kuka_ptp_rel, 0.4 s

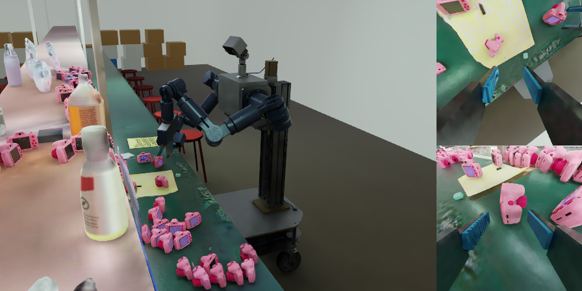R joints 122 -70 23 108 13 -48 -144, 507 -97 45, 56 64 -53, 71 -70 -10, 54. L joints -154 -92 125 -78 -56 120 -22, 545 220 200, -8 -26 -96, -56 -79 26, 37. Torso joints 475. Base. Head 10 45. Camera 946 1905 847, -34 -88 -34, -93 36 0

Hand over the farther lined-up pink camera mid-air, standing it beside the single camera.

R: PTP_REL {A1 1.68, A2 4.12, A3 2.08, A4 10.71, A5 3.40, A6 -7.59, A7 0.85}
R: GRIP(53.8)
L: GRIP(36.6)
